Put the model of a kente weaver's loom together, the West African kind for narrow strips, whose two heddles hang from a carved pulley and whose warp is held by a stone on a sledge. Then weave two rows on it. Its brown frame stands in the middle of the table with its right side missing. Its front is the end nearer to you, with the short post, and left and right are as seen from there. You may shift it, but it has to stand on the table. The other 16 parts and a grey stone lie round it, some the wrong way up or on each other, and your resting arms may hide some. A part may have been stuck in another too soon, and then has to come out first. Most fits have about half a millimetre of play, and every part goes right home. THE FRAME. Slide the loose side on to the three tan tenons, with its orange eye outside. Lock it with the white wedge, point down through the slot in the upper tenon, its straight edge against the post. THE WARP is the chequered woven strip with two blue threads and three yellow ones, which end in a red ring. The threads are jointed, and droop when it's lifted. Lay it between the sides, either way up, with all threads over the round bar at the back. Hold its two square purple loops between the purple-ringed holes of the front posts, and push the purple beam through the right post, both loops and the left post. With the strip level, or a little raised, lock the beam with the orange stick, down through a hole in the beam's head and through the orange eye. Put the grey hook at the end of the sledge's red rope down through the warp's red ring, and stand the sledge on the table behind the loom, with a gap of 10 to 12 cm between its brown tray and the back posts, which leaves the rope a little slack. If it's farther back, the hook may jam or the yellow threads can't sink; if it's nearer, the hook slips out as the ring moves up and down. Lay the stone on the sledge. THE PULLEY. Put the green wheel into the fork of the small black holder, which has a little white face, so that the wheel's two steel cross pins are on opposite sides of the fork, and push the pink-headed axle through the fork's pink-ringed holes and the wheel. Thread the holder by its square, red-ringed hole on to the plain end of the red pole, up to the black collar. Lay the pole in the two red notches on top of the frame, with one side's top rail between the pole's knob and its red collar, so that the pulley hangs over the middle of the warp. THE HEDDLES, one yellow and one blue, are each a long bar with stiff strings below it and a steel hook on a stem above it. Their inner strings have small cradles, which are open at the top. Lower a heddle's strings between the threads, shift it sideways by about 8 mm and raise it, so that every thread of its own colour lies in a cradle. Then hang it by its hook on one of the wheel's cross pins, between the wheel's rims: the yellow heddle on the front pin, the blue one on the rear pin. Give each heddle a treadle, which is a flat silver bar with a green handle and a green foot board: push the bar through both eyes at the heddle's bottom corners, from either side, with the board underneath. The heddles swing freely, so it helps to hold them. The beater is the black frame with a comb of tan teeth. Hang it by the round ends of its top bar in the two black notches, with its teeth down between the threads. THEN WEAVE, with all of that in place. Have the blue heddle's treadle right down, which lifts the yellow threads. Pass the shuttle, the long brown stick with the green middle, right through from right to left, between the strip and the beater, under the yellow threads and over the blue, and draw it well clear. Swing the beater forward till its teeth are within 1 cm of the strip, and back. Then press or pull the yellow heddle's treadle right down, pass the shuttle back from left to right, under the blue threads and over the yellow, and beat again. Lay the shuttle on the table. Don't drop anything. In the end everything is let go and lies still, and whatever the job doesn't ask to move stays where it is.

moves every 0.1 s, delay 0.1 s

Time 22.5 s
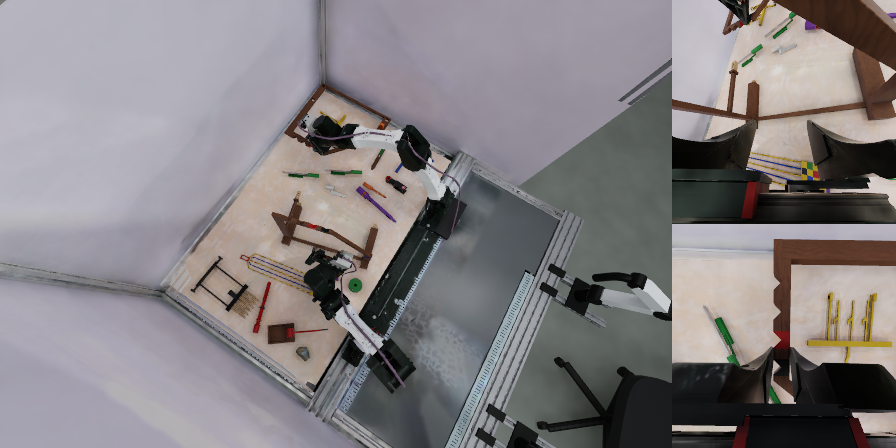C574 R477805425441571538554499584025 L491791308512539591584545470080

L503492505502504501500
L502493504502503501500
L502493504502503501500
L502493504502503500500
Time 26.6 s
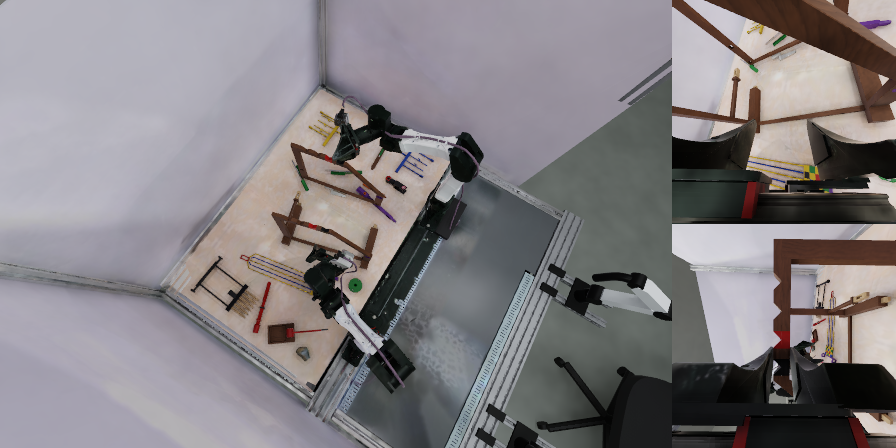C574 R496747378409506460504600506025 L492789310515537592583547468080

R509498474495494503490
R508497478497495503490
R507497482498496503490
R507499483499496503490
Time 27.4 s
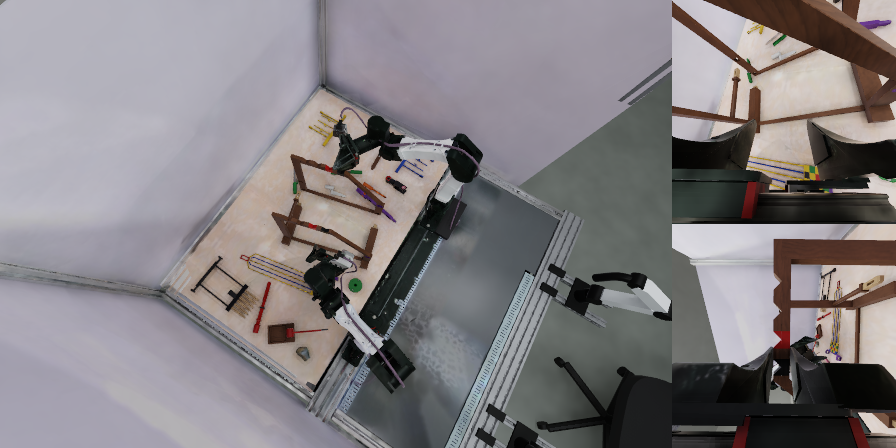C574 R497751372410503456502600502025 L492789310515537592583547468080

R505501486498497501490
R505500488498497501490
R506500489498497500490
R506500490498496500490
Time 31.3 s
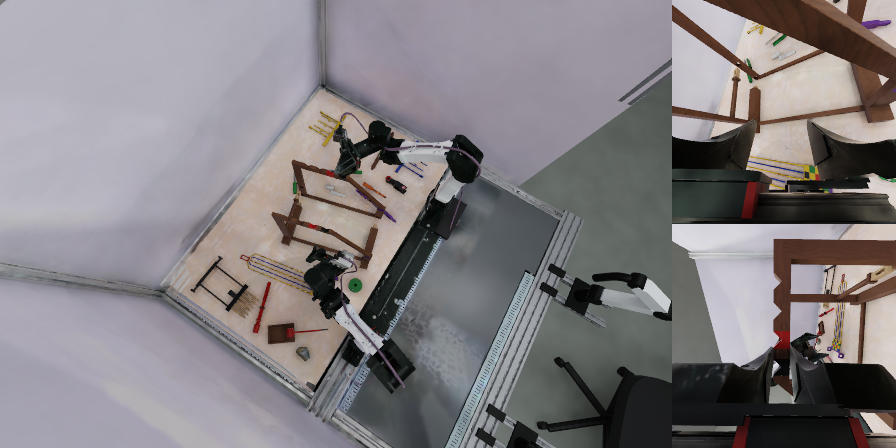C574 R498751368411501454501600500025 L492789310515537592583547468080

R497500495
R497500495
R497500495
R497499496
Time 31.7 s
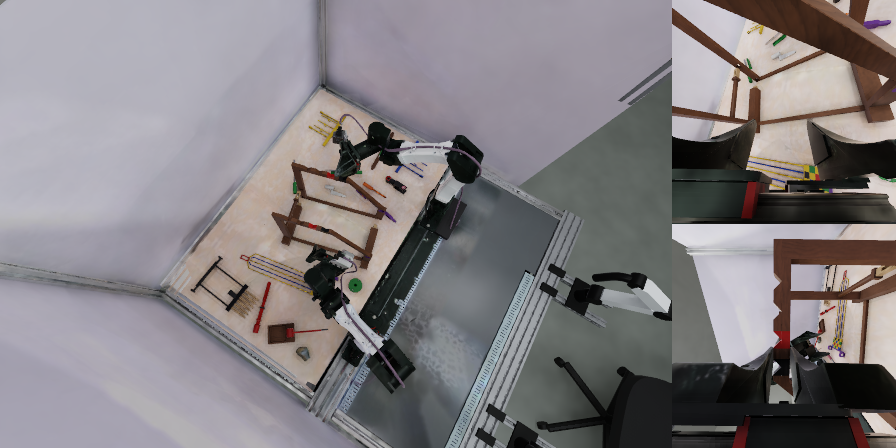C574 R498751366412501452501600500025 L492789310515537592583547468080

R496499496
R496499499
R496500501
R497501503500503500490
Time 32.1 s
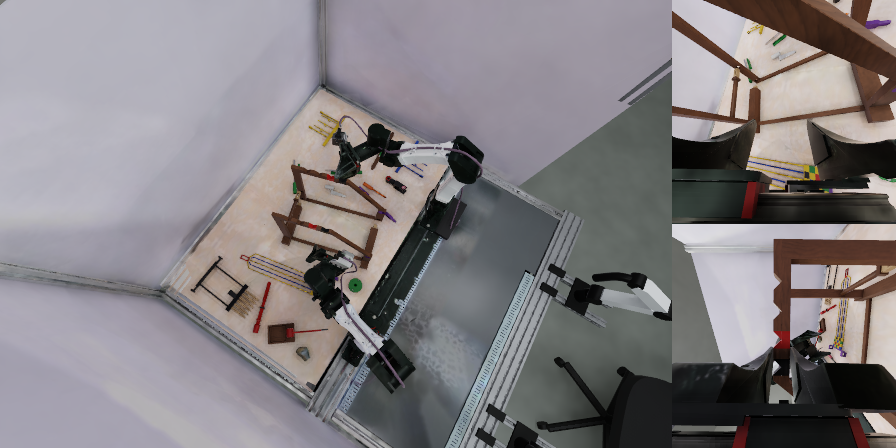C574 R498751364412501452501600500025 L492789310515537592583547468080

R497500503
R497500502
R497500502
R497500502
R497500502
R497500502
R497500502
R498500502
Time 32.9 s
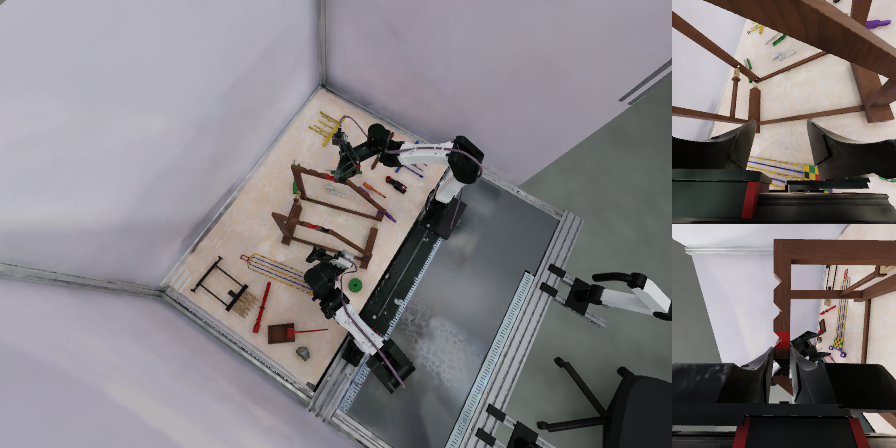C574 R497751364412501453501600500025 L492789310515537592583547468080

hold
hold
hold
hold
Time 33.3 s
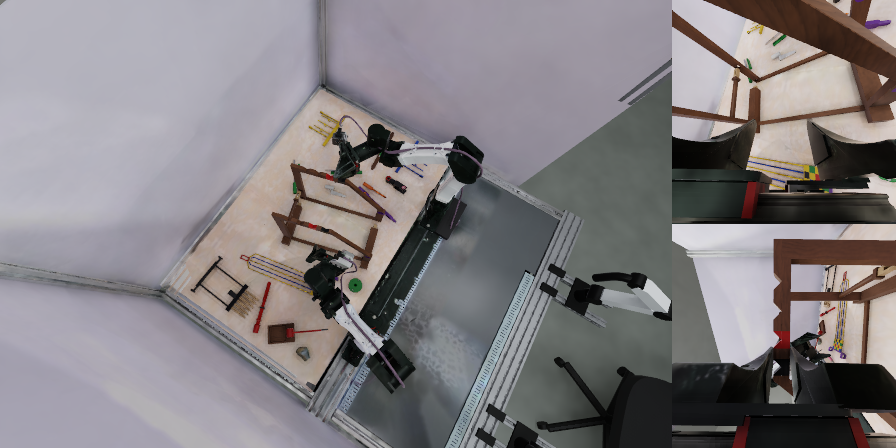C574 R497751365411501454501600500025 L492789310515537592583547468080

R499499500
R498498501
R498498500
R498498500
R498498500
R498498500
R498498501
R498498501
R498498501
R498498501
R498498501
R498498501
R498498501
R498498501
R499498501
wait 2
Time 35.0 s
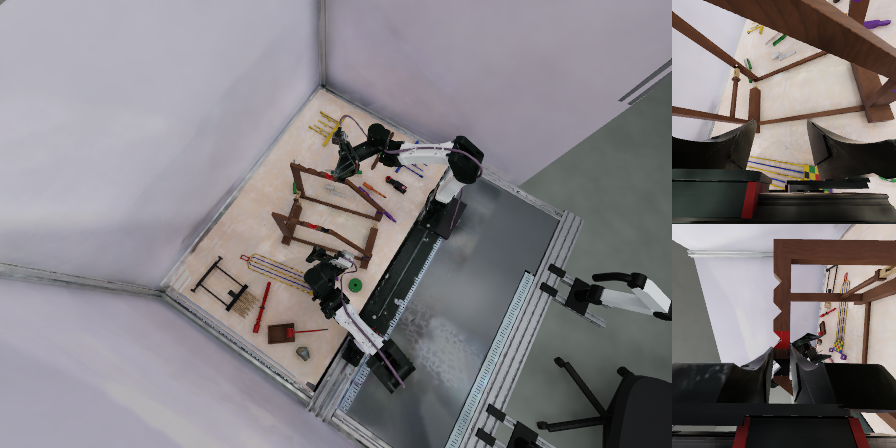C574 R497750365411501454500600500025 L492789310515537592583547468080

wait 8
R499502500
hold
hold
hold
hold
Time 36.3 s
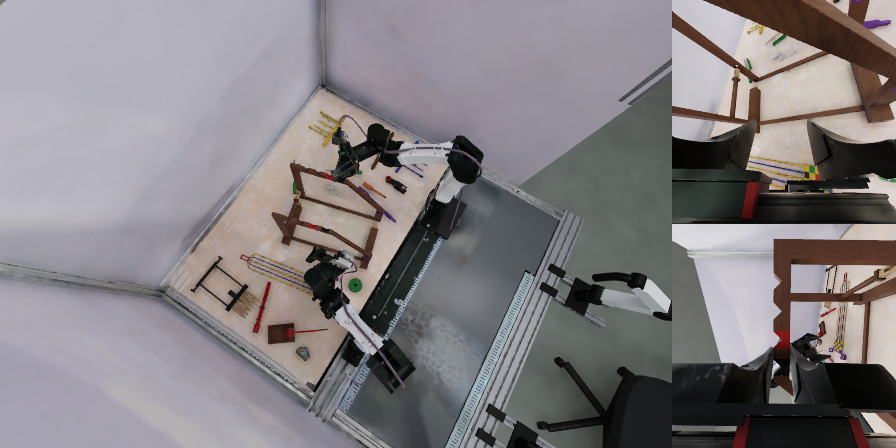C574 R496751365411501454501600500025 L492789310515537592583547468080

R500500499
R500501498
R500501498
R500501498
R500501498
R500501498
R500501498
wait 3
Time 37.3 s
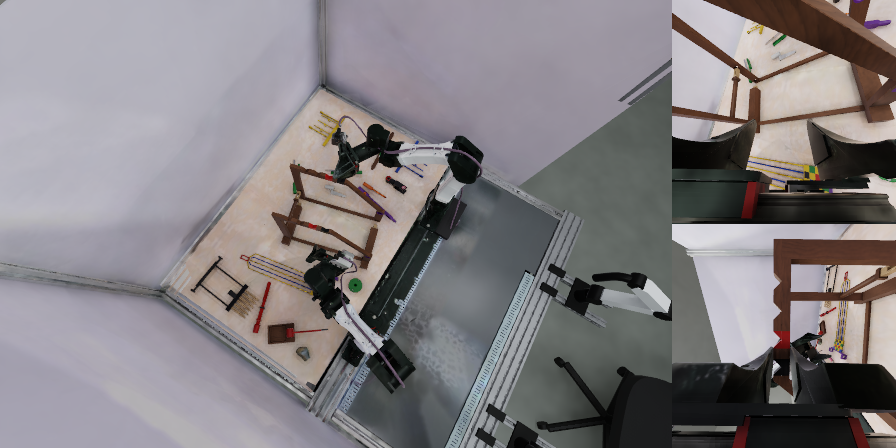C574 R496751364411501454501600500025 L492789310515537592583547468080

hold
hold
R500502500
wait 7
R501502499
R501502499
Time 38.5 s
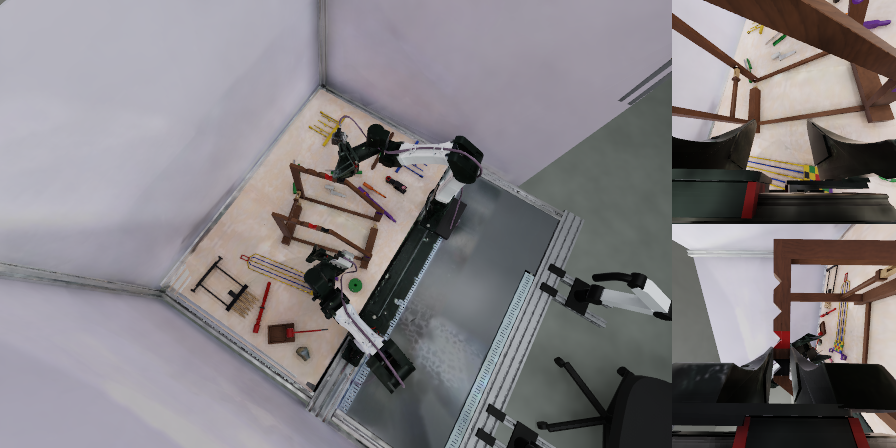C574 R496751364411501454500600500025 L492789310515537592583547468080

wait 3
R500500499
R500499497
R500499498
hold
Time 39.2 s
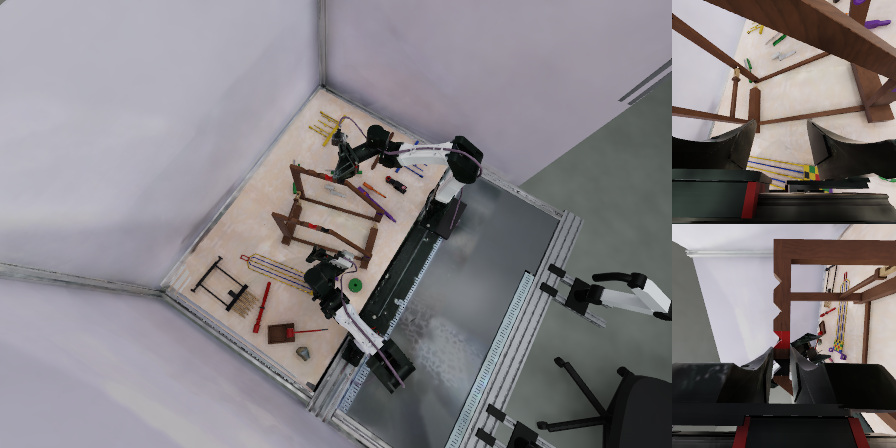C574 R496751364411501454501600500025 L492789310515537592583547468080

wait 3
R500498499
R500498498
R500498498
R500498498
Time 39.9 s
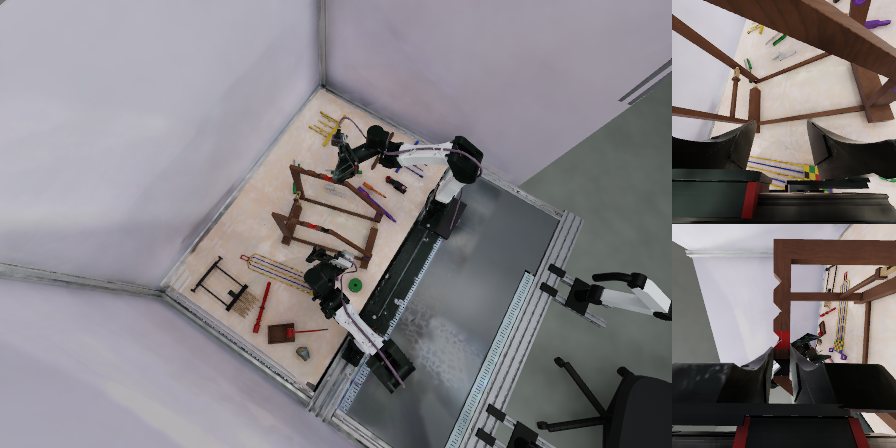C574 R496751363411501454501600500025 L492789310515537592583547468080

R501498498
R501498499
R501498499
R501498499
R501498499
R501498499
R501498499
R501498499
R501498499
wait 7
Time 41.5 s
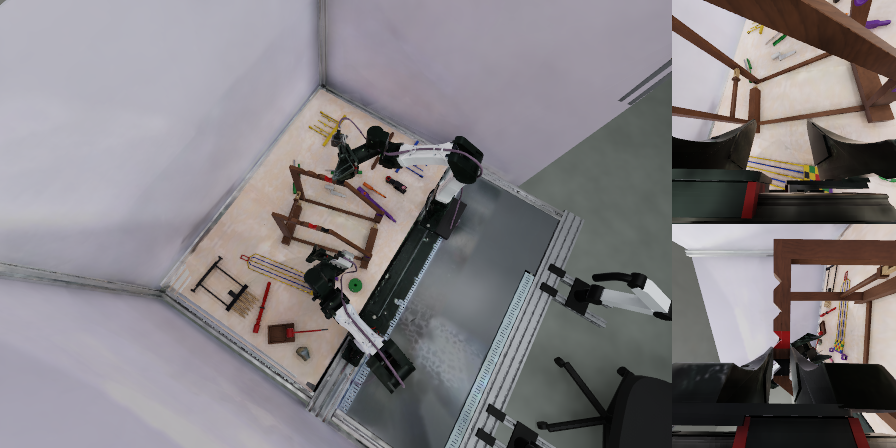C574 R496751363411501454501600500025 L492789310515537592583547468080

R500500499
R499500498
hold
hold
hold
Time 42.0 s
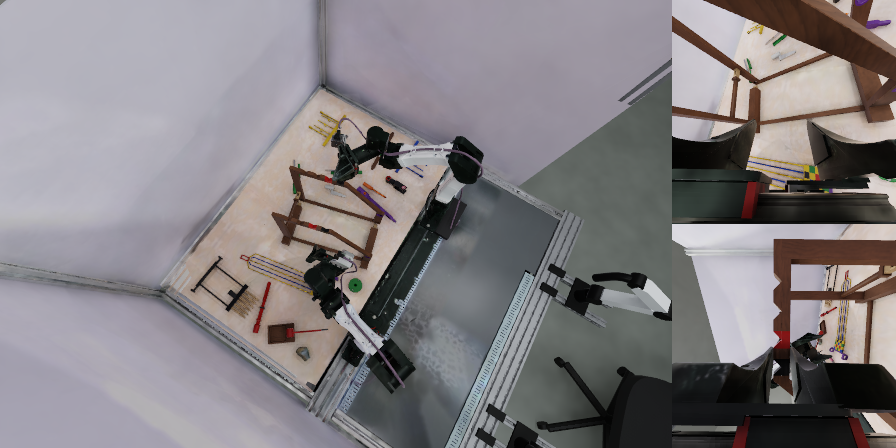C574 R496751362411501454501600500025 L492789310515537592583547468080

hold
R499500499
R499500498
hold
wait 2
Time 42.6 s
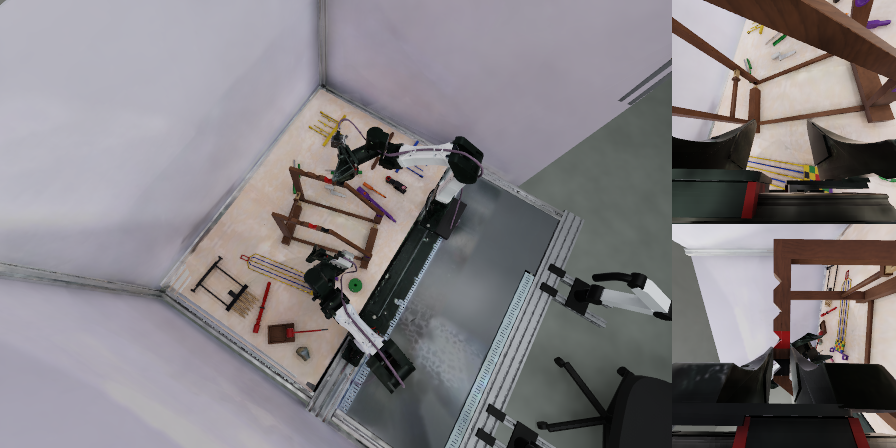C574 R496751362411501454501600500025 L492789310515537592582547468080

hold
R500500499
R499500498
R499500498
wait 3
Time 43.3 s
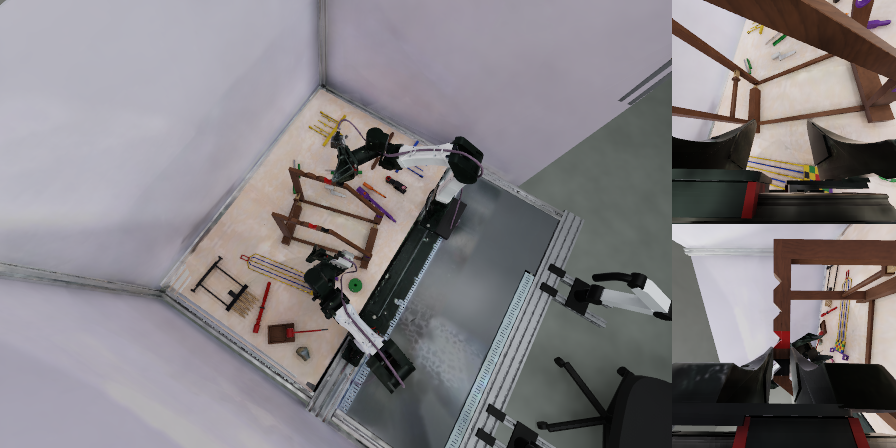C574 R496751361411501454501600500025 L492789310515537592582547468080

hold
R501501501
R502501501498499501490
R502501501
R502501501
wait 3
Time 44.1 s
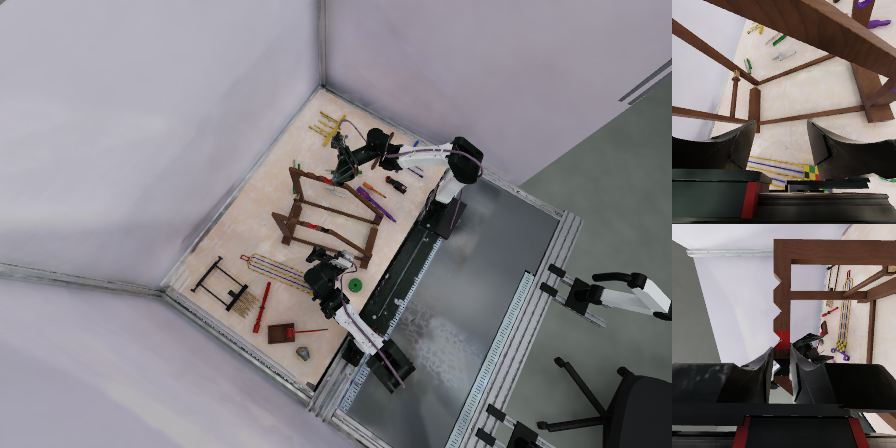C574 R496751361411500454500600499025 L492789310515537592582547468080

hold
hold
hold
hold
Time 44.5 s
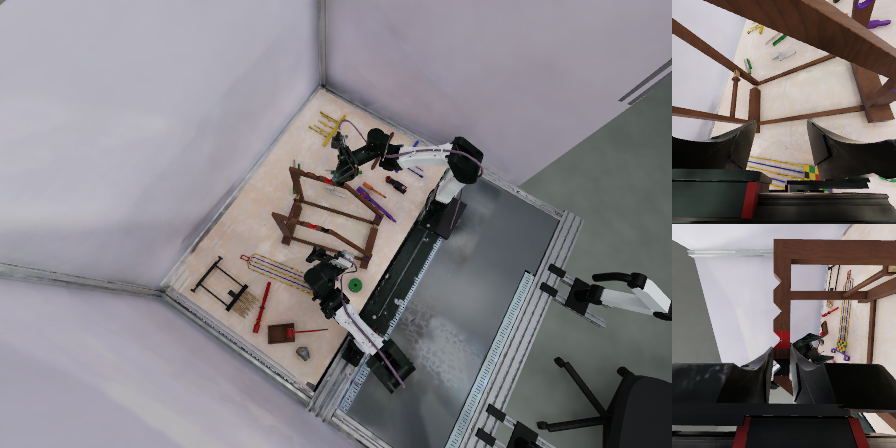C574 R496751361411500454500600499025 L492789310515537592582547468080

hold
hold
hold
hold
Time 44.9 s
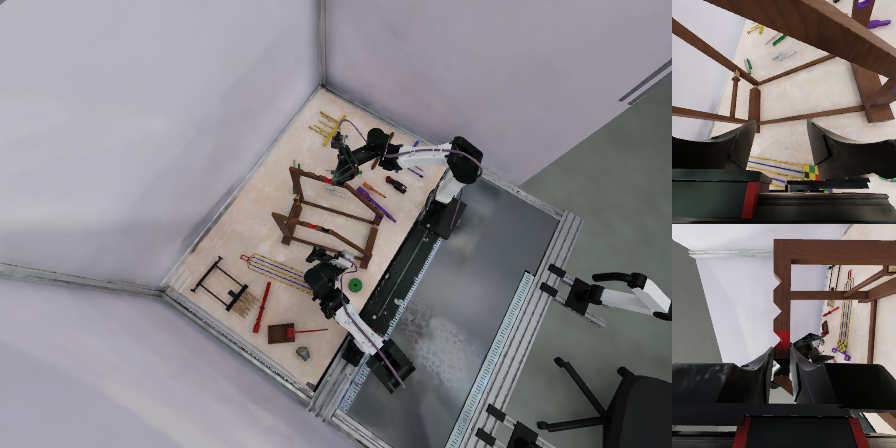C574 R496751361411499454500600498025 L492789310515537592582547468080

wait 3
R499500497
R498500494
R498501494
R498500495
R498500495
R498500495
R498500495
R498500495
R498500495
R498500497
